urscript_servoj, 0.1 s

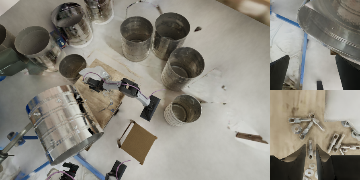R joints 11 122 86 -20 4 6, 496 -225 30, 57 3 -82, 6 -100 0, 18. L joints 16 58 75 -51 14 10, 275 352 305, 83 -2 -56, -2 -100 0, 87. Camera -9 -16 1324, 14 -27 -95, -88 -48 0
servoj([0.1866, 2.1266, 1.5070, -0.3470, 0.0772, 0.1069]) # right
rq_move(202) # right
servoj([0.2734, 1.0182, 1.3042, -0.8968, 0.2405, 0.1673]) # left
rq_move(0) # left

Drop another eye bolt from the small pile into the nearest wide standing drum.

servoj([0.1864, 2.1426, 1.5042, -0.3430, 0.0765, 0.1070]) # right
rq_move(203) # right
